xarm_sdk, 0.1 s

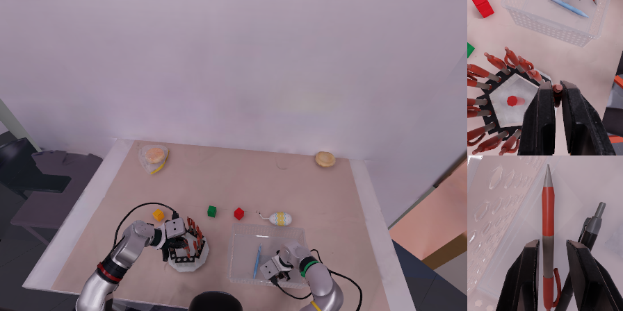R 276 -188 16, -12 11 -99, 86 52 -5, 23. L 286 140 212, 21 -64 -74, -94 -33 3, 7. Camera -46 -31 991, 68 3 -73, 6 -100 1
right.set_servo_cartesian([275.9, -188.2, 16.0, -177.2, -8.9, 120.6])
right.set_gripper_position(229)
left.set_servo_cartesian([286.1, 139.6, 211.5, 178.0, -42.1, -69.2])
left.set_gripper_position(73)

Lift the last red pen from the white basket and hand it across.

right.set_servo_cartesian([273.9, -190.2, 13.1, -176.6, -8.1, 120.3])
right.set_gripper_position(227)
left.set_servo_cartesian([286.0, 138.7, 214.6, 179.0, -42.7, -70.6])
left.set_gripper_position(0)
